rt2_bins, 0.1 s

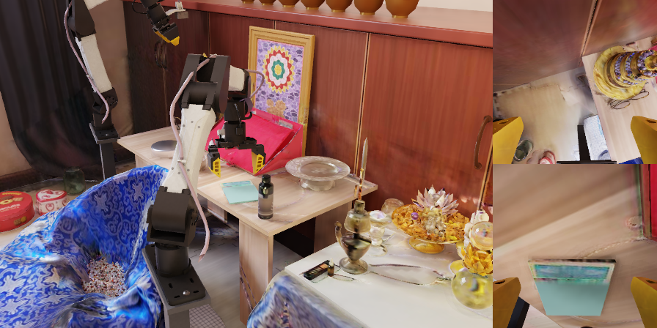R 271 -131 37, -3 -16 -99, 99 -15 -1, 94. L 279 502 300, 45 -3 -89, -1 -100 3, 94. Camera -177 -1232 560, 37 85 -39, 92 -40 0

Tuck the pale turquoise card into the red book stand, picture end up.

0 127 127 127 133 125 128 0 128 128 128 128 128 128 0
